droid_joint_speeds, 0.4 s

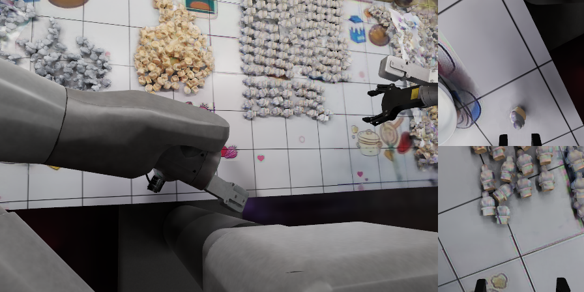R joints 106 82 -133 -101 27 27 52, 331 -402 103, 6 16 -99, 94 -34 0, 68. L joints -90 42 128 -135 -27 60 -32, 183 142 61, -1 1 -100, -89 46 1, 23. Camera 146 212 699, 13 -30 -94, -5 -95 30

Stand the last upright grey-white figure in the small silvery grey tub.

[0.00, 0.00, 0.00, 0.00, 0.00, 0.00, 0.00, 0.00, 0.17, -0.03, 0.06, 0.12, 0.08, -0.04, 0.14, 0.65]
